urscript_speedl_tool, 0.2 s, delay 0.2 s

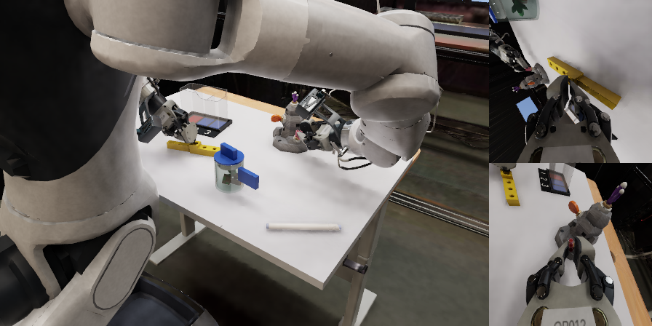R 142 436 843, -61 32 72, 64 -34 69, 8. L -134 457 851, 70 69 -21, -66 73 20, 0. Camera 490, 0 53 85, 100 0 0

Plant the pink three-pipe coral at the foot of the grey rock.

speedl(in_tool([-0.007, -0.002, 0.009, 0.00, 0.00, 0.00]), a=5) # right
rq_move(255) # right
speedl(in_tool([0.000, 0.000, 0.000, 0.00, 0.00, 0.00]), a=5) # left
rq_move(255) # left
